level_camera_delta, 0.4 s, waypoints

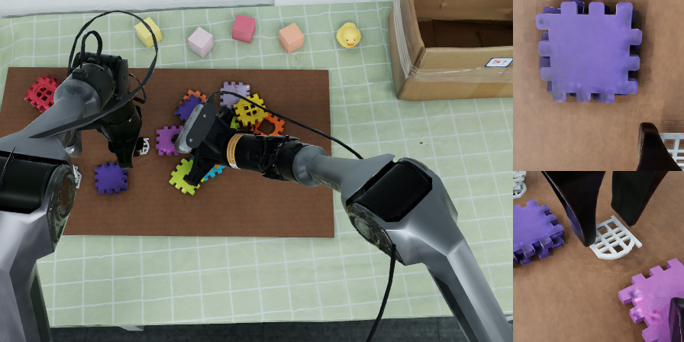R -134 941 399, -77 53 35, 42 1 91, 0. L -216 929 389, 0 100 -3, -13 3 99, 27. Camera 971, 0 94 34, 100 0 0

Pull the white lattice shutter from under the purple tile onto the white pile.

R502504499498501496500 L500488504503499500491
